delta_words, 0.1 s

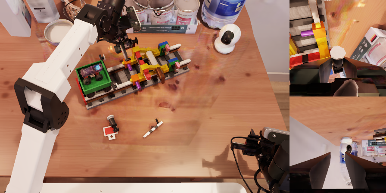R 335 635 203, 15 58 80, -98 -1 18, 24. L -44 652 530, 32 86 39, -36 -27 89, 19. Camera 784, 3 90 44, 100 -3 0

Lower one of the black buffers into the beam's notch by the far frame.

R right 0 tipaway 0 open 1 L left 1 down 5 away 1 tipaway 0 close 13
